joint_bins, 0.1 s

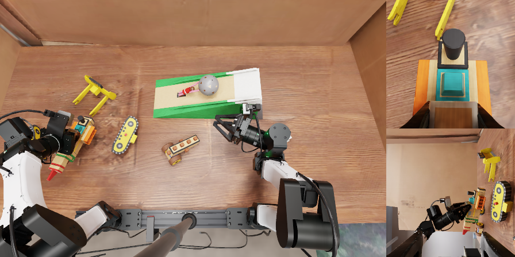R joints -4 86 20 65 -71 91, 299 -113 203, 41 91 1, 0 1 -100, 44. L joints 38 78 52 -39 25 49, 286 384 128, 56 -11 -82, -27 -96 -6, 31. Camera 53 -33 850, 33 0 -95, -1 -100 0

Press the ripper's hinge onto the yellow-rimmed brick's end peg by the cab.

128 128 128 128 128 128 130 140 135 126 127 141 147 0
